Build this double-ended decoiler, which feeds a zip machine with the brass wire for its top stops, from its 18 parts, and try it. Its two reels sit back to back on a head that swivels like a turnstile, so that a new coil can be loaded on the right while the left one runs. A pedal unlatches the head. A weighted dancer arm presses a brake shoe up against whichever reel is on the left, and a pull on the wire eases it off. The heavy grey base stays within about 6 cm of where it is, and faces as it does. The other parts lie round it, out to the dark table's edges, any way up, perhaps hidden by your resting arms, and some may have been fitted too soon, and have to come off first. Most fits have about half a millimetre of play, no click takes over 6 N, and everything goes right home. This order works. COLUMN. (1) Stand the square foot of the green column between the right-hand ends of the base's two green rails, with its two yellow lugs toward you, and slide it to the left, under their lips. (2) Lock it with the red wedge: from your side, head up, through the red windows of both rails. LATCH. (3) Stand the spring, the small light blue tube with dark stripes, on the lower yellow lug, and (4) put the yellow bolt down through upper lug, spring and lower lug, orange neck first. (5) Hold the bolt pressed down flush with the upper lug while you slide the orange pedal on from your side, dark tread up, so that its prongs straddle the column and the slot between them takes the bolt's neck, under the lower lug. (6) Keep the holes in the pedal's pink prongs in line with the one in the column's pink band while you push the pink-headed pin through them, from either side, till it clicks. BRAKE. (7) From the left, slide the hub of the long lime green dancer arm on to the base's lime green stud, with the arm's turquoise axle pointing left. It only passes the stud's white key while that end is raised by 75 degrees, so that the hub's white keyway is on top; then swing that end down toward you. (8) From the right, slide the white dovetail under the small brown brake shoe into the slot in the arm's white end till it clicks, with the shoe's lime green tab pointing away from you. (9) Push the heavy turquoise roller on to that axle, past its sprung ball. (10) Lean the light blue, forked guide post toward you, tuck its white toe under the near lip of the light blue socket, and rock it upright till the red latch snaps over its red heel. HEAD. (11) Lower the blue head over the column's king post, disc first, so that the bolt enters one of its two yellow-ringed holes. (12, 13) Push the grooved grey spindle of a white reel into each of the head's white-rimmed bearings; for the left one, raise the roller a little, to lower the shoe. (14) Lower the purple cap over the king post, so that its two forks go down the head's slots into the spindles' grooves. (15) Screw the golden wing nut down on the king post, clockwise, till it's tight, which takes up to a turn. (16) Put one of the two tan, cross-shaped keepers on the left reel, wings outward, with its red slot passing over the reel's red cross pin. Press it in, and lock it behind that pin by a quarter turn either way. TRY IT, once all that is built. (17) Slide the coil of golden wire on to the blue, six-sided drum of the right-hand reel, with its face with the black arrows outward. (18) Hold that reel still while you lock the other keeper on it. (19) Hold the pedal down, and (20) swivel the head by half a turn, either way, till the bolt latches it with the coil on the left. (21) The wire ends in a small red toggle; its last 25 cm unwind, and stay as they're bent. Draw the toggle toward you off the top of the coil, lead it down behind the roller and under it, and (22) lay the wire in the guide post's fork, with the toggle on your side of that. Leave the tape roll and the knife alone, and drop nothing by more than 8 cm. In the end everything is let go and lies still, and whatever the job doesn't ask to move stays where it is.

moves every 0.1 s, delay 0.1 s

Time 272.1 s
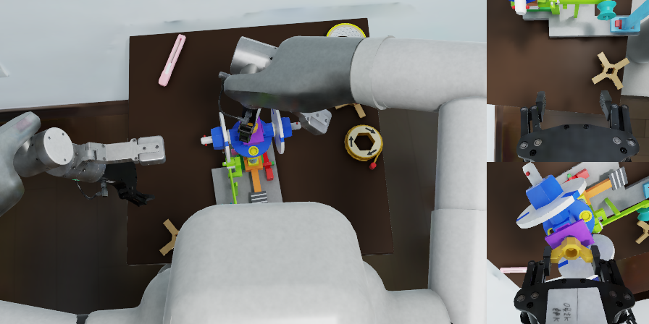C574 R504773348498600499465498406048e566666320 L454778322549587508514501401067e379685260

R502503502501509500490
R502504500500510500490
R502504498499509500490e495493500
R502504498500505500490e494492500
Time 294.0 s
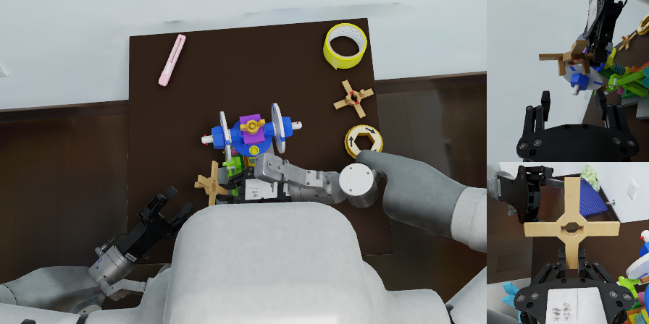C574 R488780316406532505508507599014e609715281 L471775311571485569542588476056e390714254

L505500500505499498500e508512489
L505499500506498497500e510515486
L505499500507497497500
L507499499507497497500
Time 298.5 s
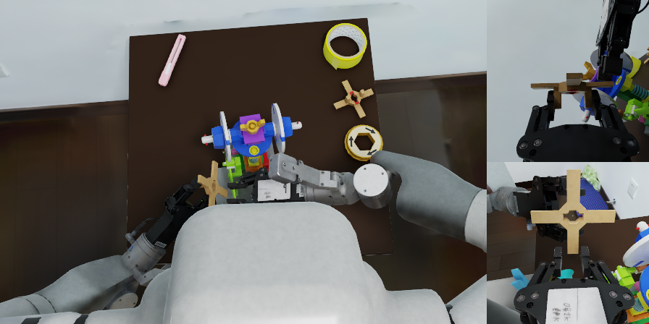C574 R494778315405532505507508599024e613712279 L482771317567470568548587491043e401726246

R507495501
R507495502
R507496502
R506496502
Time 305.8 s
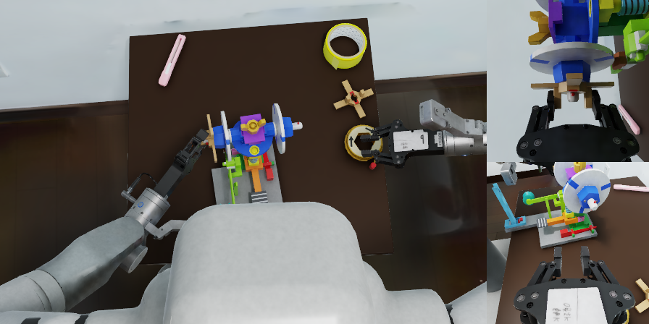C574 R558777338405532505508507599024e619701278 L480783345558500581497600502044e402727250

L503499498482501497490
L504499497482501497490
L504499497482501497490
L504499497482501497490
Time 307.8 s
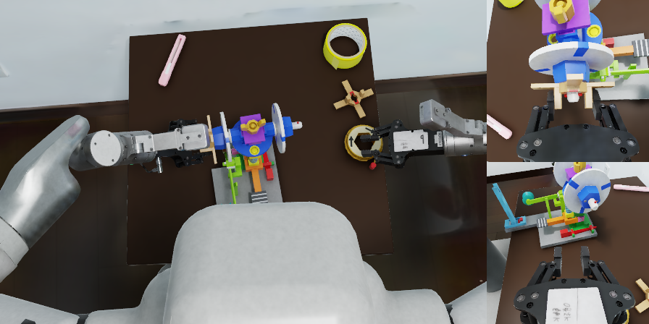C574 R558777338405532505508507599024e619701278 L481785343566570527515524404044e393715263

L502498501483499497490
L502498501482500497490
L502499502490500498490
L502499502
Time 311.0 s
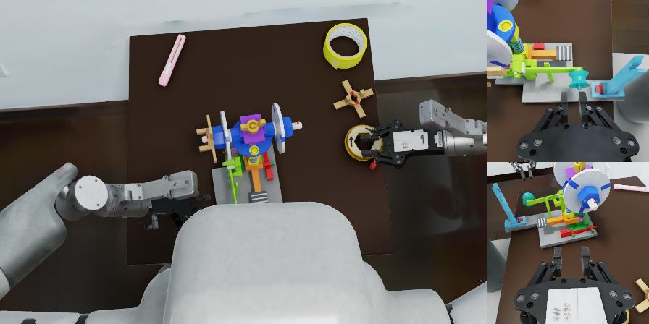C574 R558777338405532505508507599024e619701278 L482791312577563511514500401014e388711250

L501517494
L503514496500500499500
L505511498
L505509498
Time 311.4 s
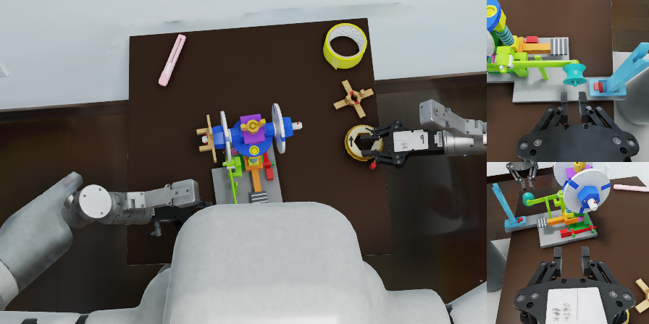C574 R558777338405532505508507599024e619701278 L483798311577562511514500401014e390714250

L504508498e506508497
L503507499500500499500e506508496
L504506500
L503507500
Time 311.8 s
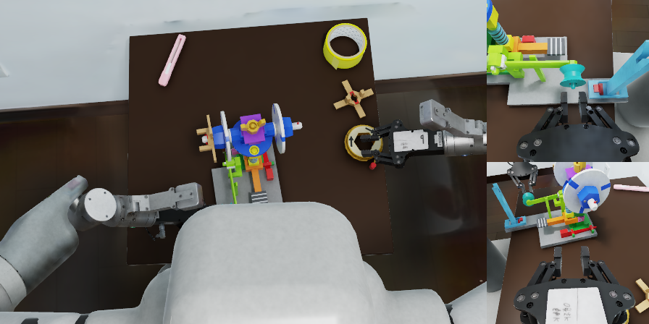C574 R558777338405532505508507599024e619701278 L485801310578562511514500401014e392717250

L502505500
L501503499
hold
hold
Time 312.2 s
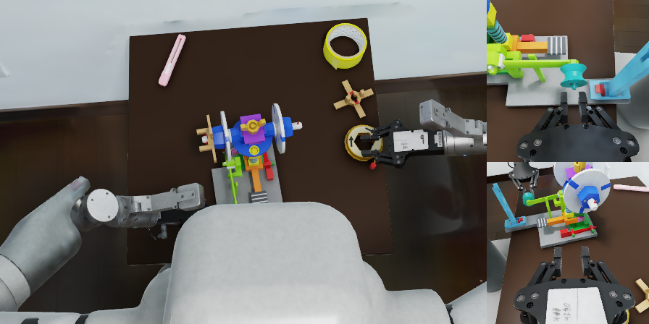C574 R558777338405532505508507599024e619701278 L485802310578562511514500401014e393718250

hold
L504501499
L506501500
L505501500
L504501501
L504501501
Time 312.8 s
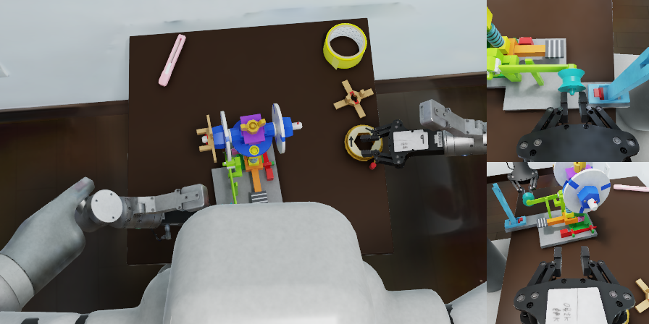C574 R558777338405532505508507599024e619701278 L487803310578561511514500401014e394719250

L505500501
L505500502
L505499502
L504499502
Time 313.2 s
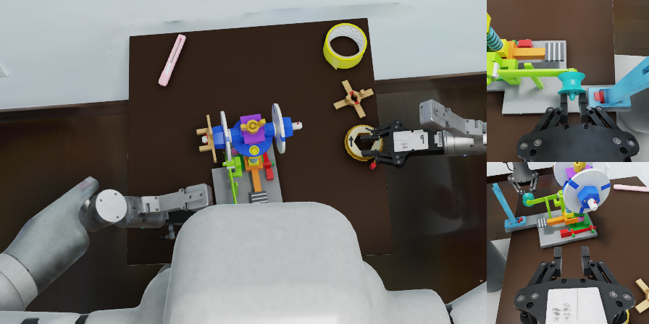C574 R558777338405532505508507599024e619701278 L489803310578562511514500401014e395720250

L504499501
L504498501
L503498501
L500500500
hold
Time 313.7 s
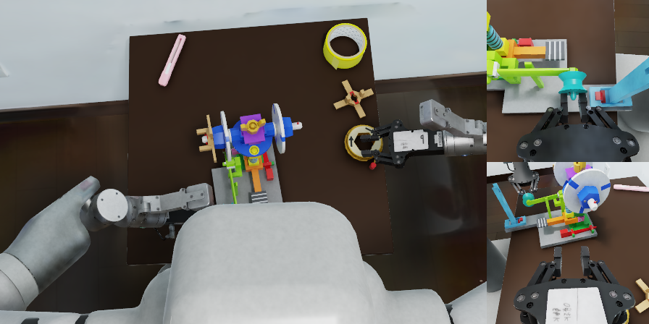C574 R558777338405532505508507599024e619701278 L489804310578562511514500401013e395720250

hold
hold
hold
R505511503501499492509 L496498499
R509522506501499484509 L491497499
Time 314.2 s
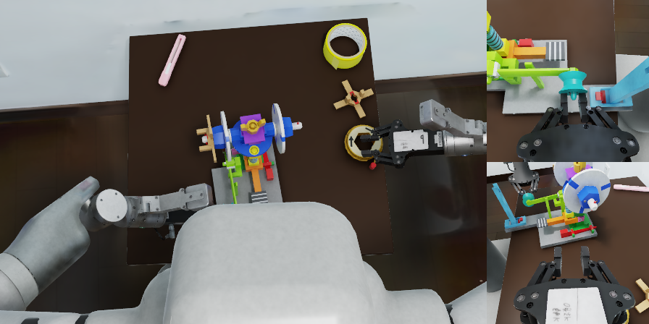C574 R558779338406534505507507599025e619701278 L489803310578562511514500401013e394720250

R510521508501499482506 L478491499
R509520507501498482500 L469485499
R505512505501499489500 L476489500
R503508505501499492500 L480487506
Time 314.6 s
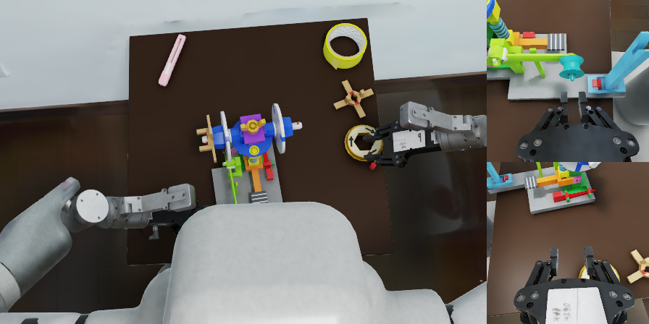C574 R562788340417556504507503600032e620698279 L481800309578561511514500401013e390714249

R507514504500498489500 L478480511
R506514506500498488500 L472477517
R502508504500499493500 L482485512
R502508504501499493500 L482485512
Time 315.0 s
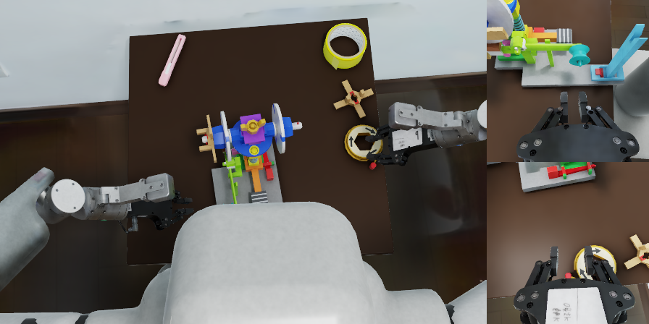C574 R564794342427568503505502600032e620697281 L471792313578562511514500401013e386708248

R506514504500499489500 L478480513
R505514505500498488500 L472477519
R502507504501498493500 L482485512
R501507504500499493500 L482486512
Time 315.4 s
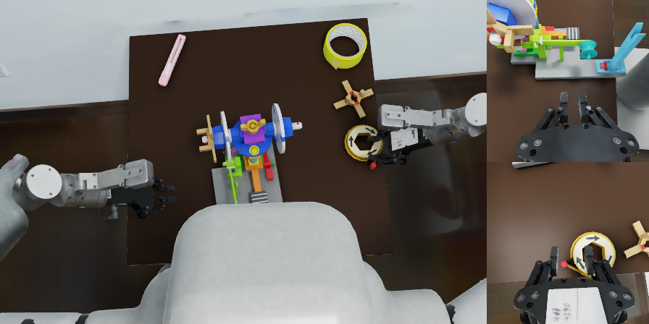C574 R566799343437578502504501600032e619696283 L464786317578561510514499401013e384703248

R505511504500499491500 L481484511
R502509504501498492500 L479484515
R503508503500499493500 L483487511
R501506503500499495500 L486489509
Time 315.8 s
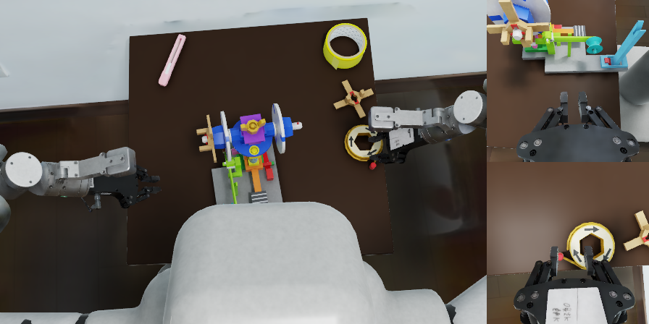C574 R568804344446584501503500600032e618696285 L458780320579561510513499401013e382700249

R502507503500499494500 L492494506
R503508503500499493500 L496497504
R502506503500499495500 L498499502
R502505503500499495500 L498499502
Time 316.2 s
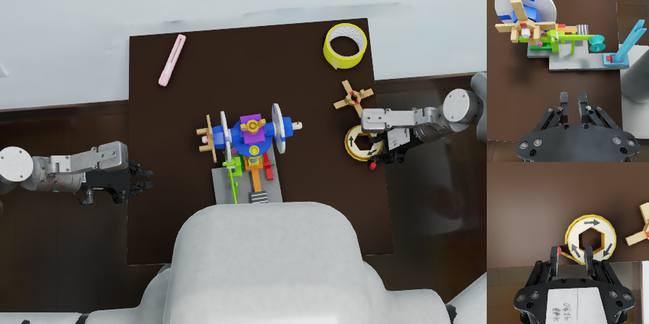C574 R569807345454589501501500600032e616696287 L455778322578561511514500401013e382698249

R503506503500499495500 L498499502
R502506503500499495500 L498499502
R503506503500499495500
R502503503
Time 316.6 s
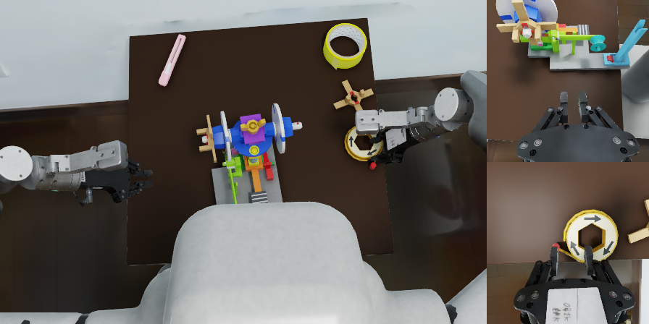C574 R571810346461592500500500600032e615697288 L455778322578561511514500401013e382698249

R501500502
hold
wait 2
R497508501500501499500
R494514501
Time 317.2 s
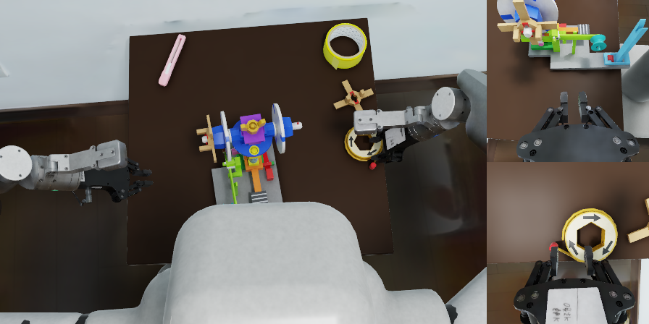C574 R571811347462593501500499600032e614698289 L455778322578561511514500401013e381698249

R493515498500501499500
R495513498
R496512498
R496510498499501500500
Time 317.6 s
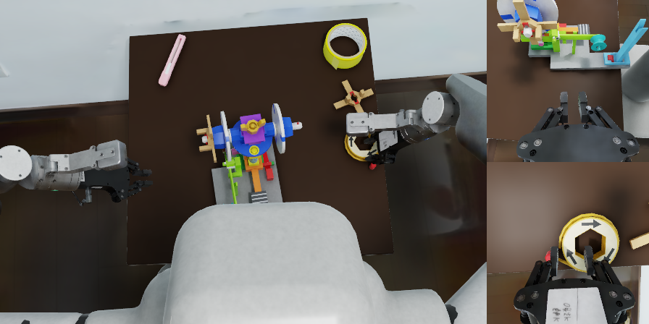C574 R568816347463593501501499600032e612700291 L455778322578561511514500401013e381698249

R497509498
R497508498
R497507498
R497507499
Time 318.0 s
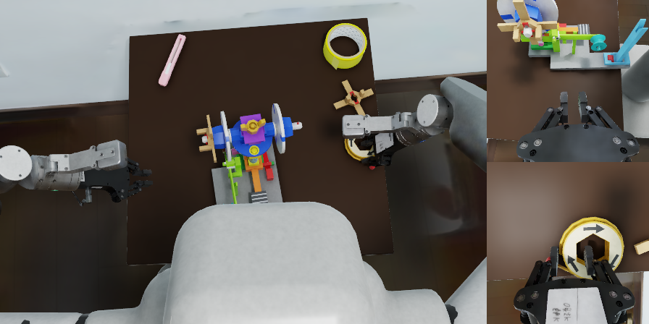C574 R567819347463593501502499600032e610702291 L455778322578561511514500401013e381698249

R498506499
R498504498500501500474
R499502498500501500474
R499501498499500500484
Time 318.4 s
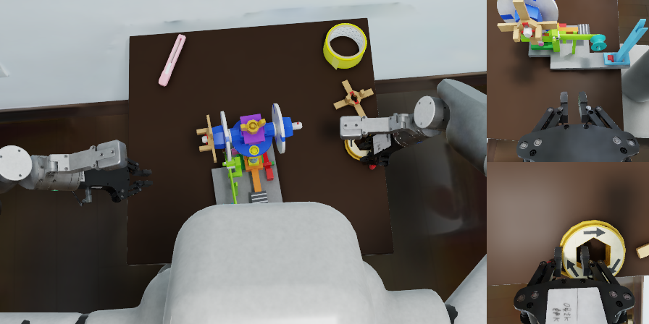C574 R567820347464593502502499600020e609703292 L455778322578561511514500401013e381698249

R500501498499500500490
R500501498500500500490
R500501499500500500490
hold
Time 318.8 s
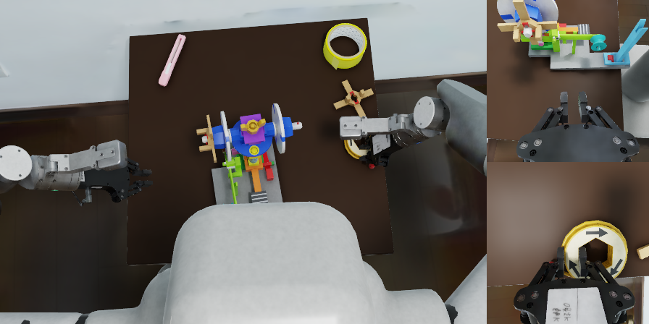C574 R566820347463593502503499600017e609703291 L455778322578561511514500401013e381698249

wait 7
R498491500499505502490
R495482500498509505490
R493480504497513508490
R491483507497515510490
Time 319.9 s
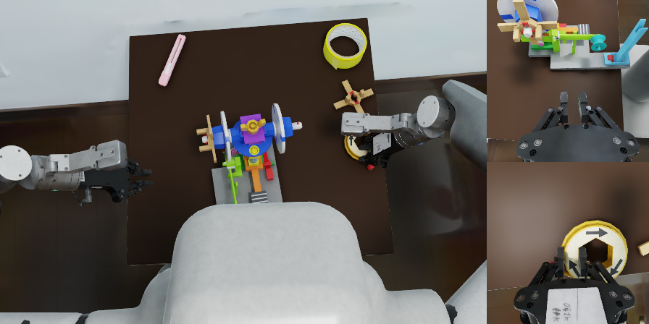C574 R565816346459591502512503599017e611702290 L455778322578561511514500401013e381698249

R491487505496515510490
R492488503495515510490
R492487505495514510490
R492488505494514510490
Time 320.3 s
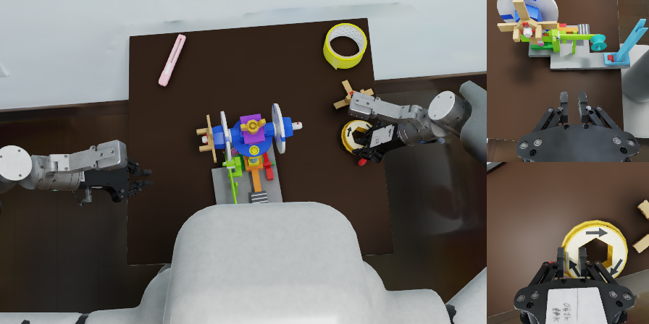C574 R561811348447585506532514594017e613702287 L455778322578561511514500401013e381698249

R492488505494514510490
R493488504494514510490
R493488504493514511490
R492487504492513511490
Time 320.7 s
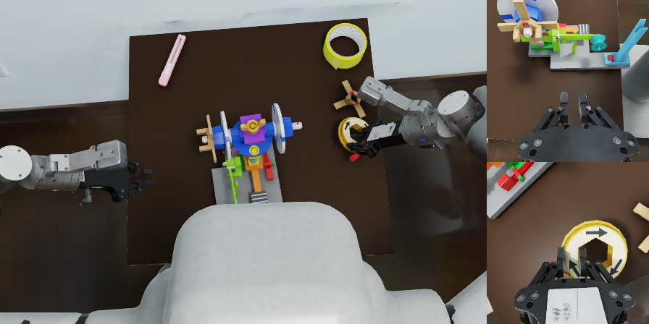C574 R557806349436576509548529583017e615703285 L455778322578561511514500401013e381698249

R493488504492513510490
R493487505492512511490
R492488504491511511490
R492488505491512511490
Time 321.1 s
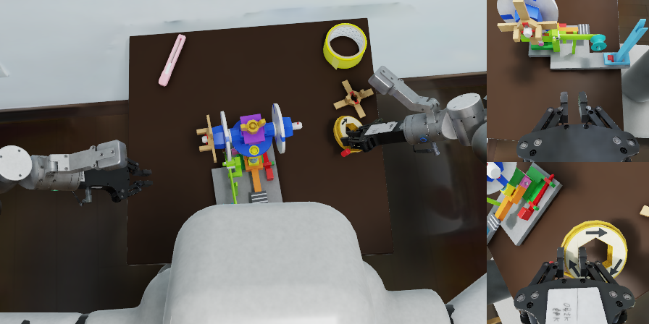C574 R554801350427567512555548568017e615704283 L455778322578561511514500401013e381698249

R491488505491511512490
R492488504491510511490
R492488505490510511490
R491487504489510512490
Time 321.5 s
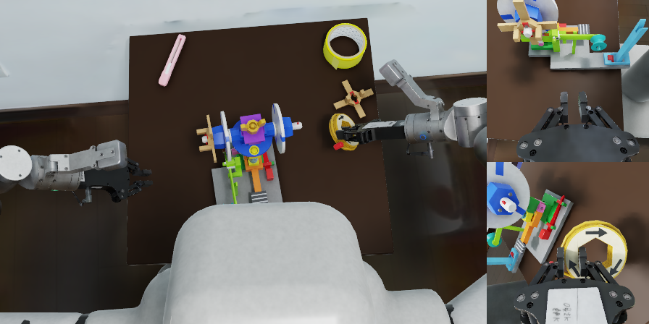C574 R550796351419556515555567550017e614706282 L455778322578561511514500401013e381698249

R492488504489509512490
R492488504490508512490
R492488505489508512490
R492488504488508512490
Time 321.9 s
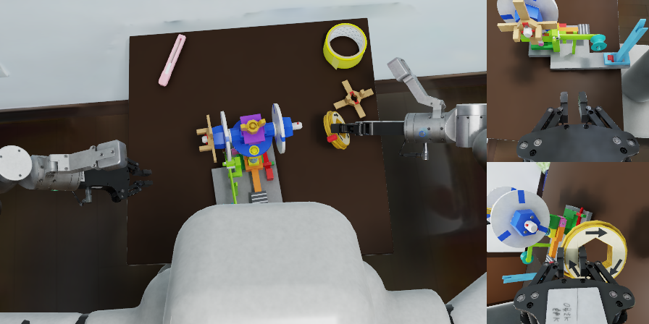C574 R546791352412544517547583530017e613709282 L455778322578561511514500401013e381698249

R492488505489507512490
R491488504489506512490
R491488505488506513490
R491488505488506513490
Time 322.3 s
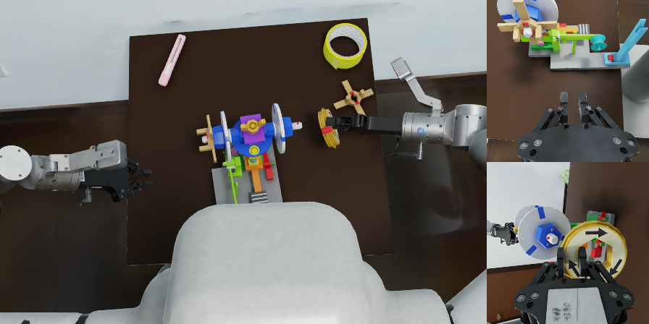C574 R542785353406529520531595506017e610712282 L455778322578561511514500401013e381698249

R492489505487505512490
R492488504487504512490
R492487505488504513490
R491488504488503513490
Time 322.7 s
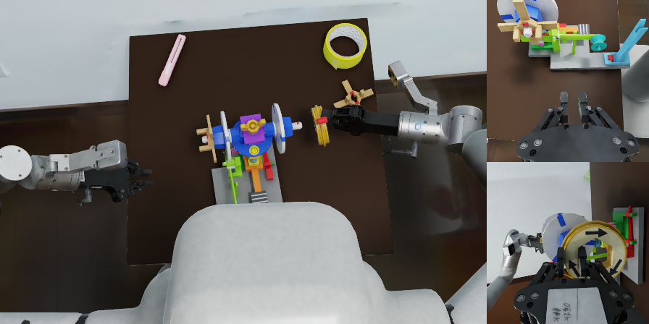C574 R539780354404518521515598488017e607714283 L455778322578561511514500401013e381698249

R492494503492502508490
R492498502496501504490
R493500501497501503490
R492500501498501503490e497498506
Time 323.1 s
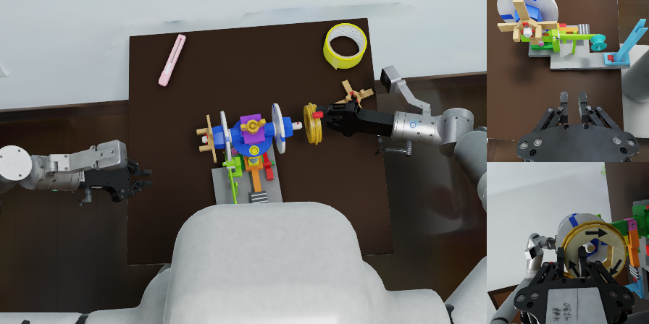C574 R536778355403510522505597476017e605716285 L455778322578561511514500401013e381698249

R494500501e498497506
R497500500
R499498502
R499498502
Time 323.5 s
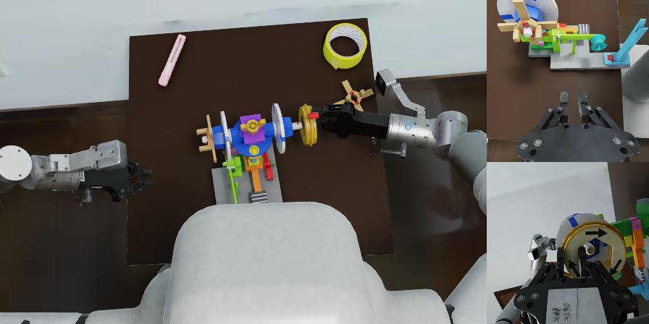C574 R534779355403508522502597474017e604716286 L455778322578561511514500401013e381698249

R500498502
R500498502
R500498502
R500498502
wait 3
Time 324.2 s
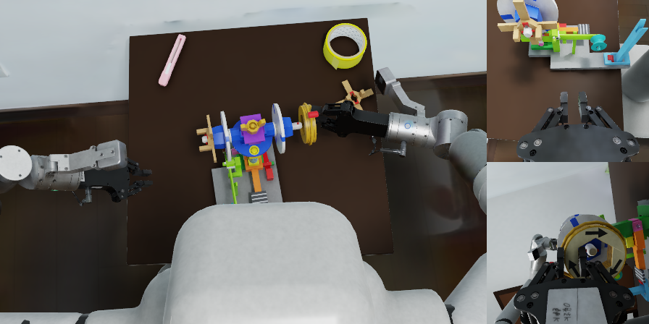C574 R534778355403508522502597475017e604716286 L455778322578561511514500401013e381698249

hold
R497500500499500500490
R494500499498499501490
R494500499
R494500500
R493501499499499500490
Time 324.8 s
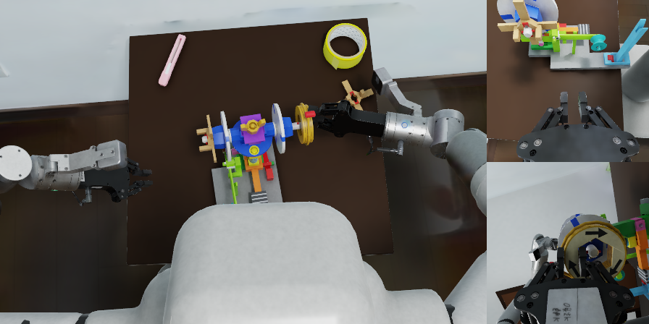C574 R532778355403508522502596473017e603716286 L455778322578561511514500401013e381698249

R494500499
R493500499
R492500499498500500490e500496505
R494500499e500495505
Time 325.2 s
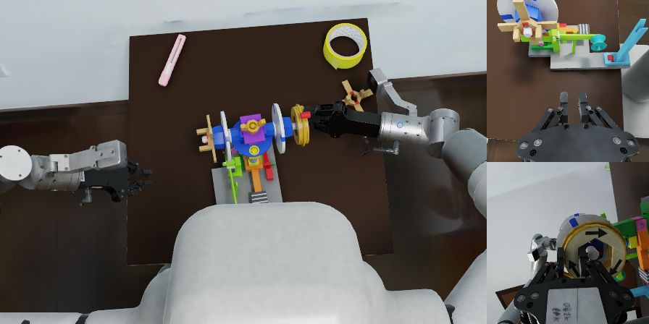C574 R529778355403508521502596472017e603716287 L455778322578561511514500401013e381698249

R495501497
R495500499
R494500499
R495500499
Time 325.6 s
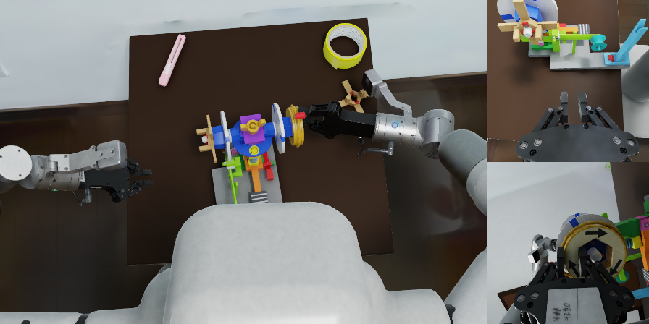C574 R527778354403509521502596471017e603715288 L455778322578561511514500401013e381698249

R494500499
R494500499
R494500498
R493500498
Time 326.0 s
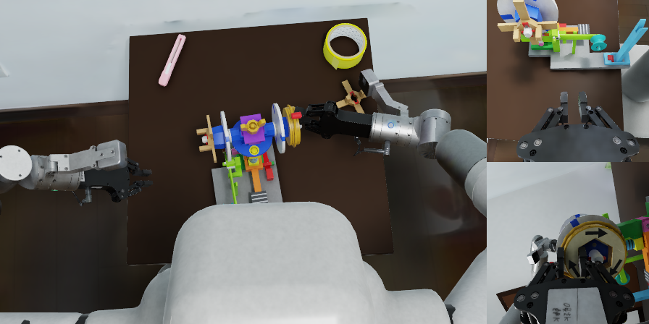C574 R525778354403509521503596471017e603715288 L455778322578561511514500401013e381698249

R495500498
hold
Re499498504
Re499498504
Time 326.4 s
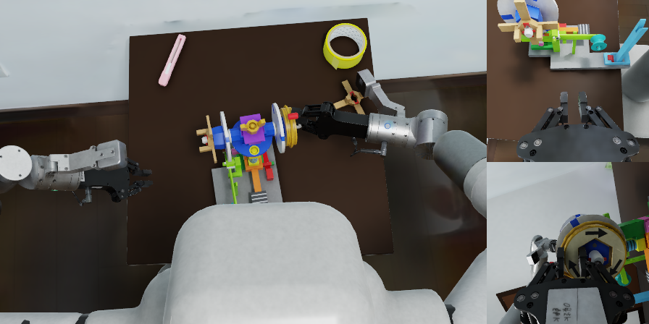C574 R524778354403509521502596471017e603715288 L455778322578561511514500401013e381698249

hold
R500500498505500501490
R501500497510500502490
R501501497511501502490
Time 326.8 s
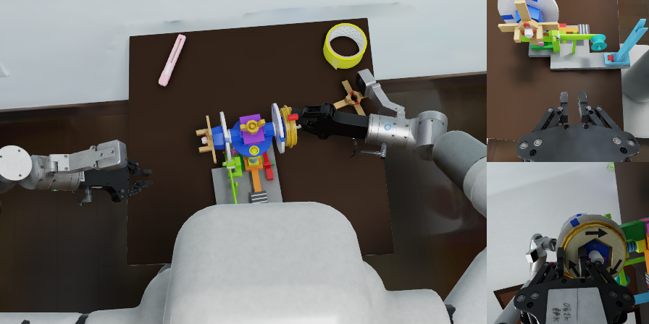C574 R524777353402505521501598479017e602715288 L455778322578561511514500401013e381698249

R501501497511501501490
R501501498506500501514
R501501499502500500507
hold
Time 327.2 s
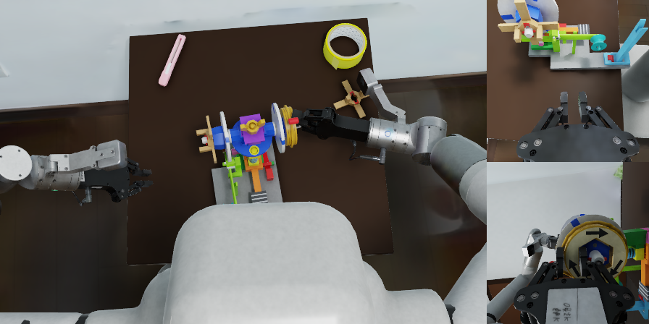C574 R524777353403502522499599489022e601717288 L455778322578561511514500401013e381698249

R500502499
R500502499
R500502499
R507502500
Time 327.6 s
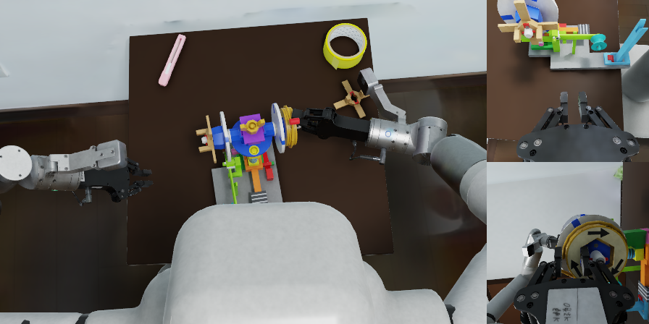C574 R524777353403502522499599489023e602717288 L455778322578561511514500401013e381698249

R514502501
R518502503
R519502503
R511509502500500500527
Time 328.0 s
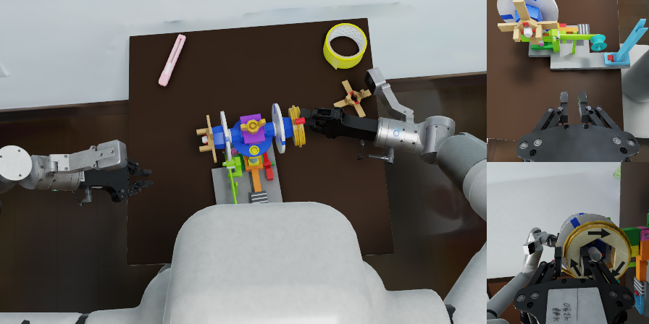C574 R529778353402502522499599489023e601717288 L455778322578561511514500401013e381698249

R504514503500501500527
R498518501499500500518
R498519499
R492511500
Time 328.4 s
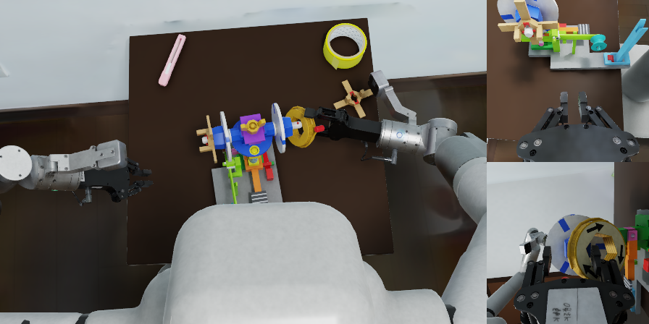C574 R531783354402502522499599489050e595720290 L455778322578561511514500401013e381698249

R489503499
R491498500
R494498500e504503493
R493498500e504504493
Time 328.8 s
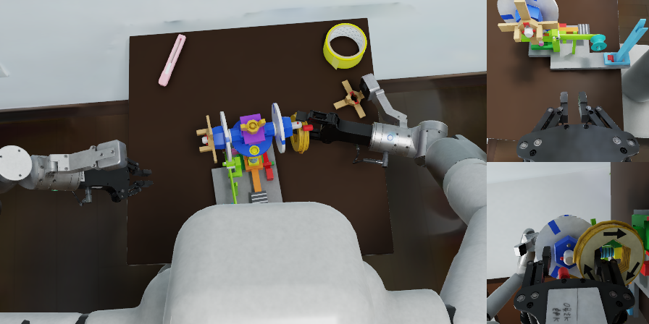C574 R527786353402503521500599488050e592722290 L455778322578561511514500401013e381698249

R495496501
R495497501
R495498501
R495497500
